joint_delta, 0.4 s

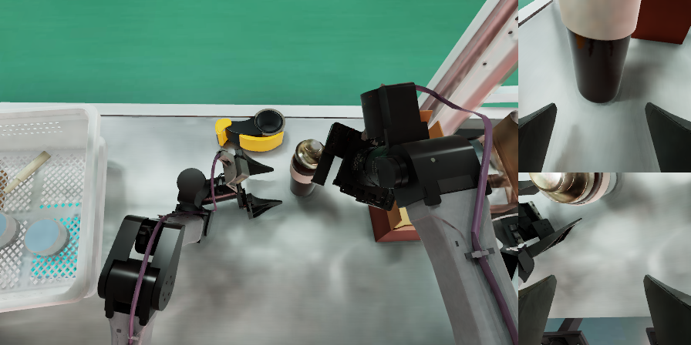R joints 8 100 109 -72 -1 31, 376 -158 240, 44 8 -89, -33 -91 -25, 86. L joints -14 143 76 75 67 -10, 464 -54 53, 15 -99 5, -99 -14 6, 87. Camera 149 0 786, 43 -3 -90, -6 -100 0

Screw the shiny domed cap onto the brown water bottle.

R500500500500500500501 L501484502515501493500
